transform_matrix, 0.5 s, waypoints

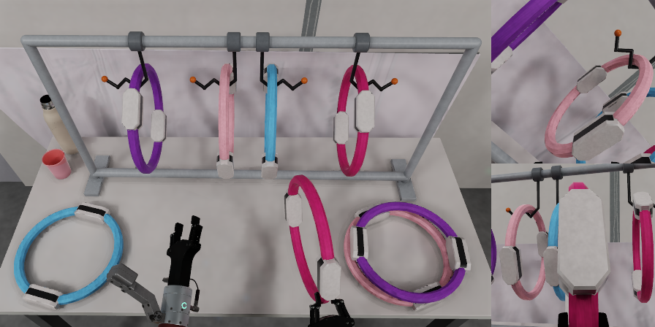R 291 -158 194, 92 15 38, 16 -99 -1, 22. L 446 129 225, 99 -8 11, -14 -68 72, 55. Camera 1 1 1008, 62 -1 -79, -2 -100 -1
right matrix: -0.368 0.164 0.915 0.291 -0.074 -0.986 0.147 -0.158 0.927 -0.013 0.375 0.194; gripper: 0.022
left matrix: -0.019 -0.136 0.991 0.446 0.726 -0.683 -0.080 0.129 0.688 0.717 0.111 0.225; gripper: 0.055

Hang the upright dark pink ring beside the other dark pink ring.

right matrix: -0.282 -0.227 0.932 0.329 0.072 -0.974 -0.215 -0.279 0.957 0.007 0.291 0.224; gripper: 0.000
left matrix: 0.191 0.025 0.981 0.479 0.414 -0.908 -0.057 0.211 0.890 0.417 -0.184 0.180; gripper: 0.056
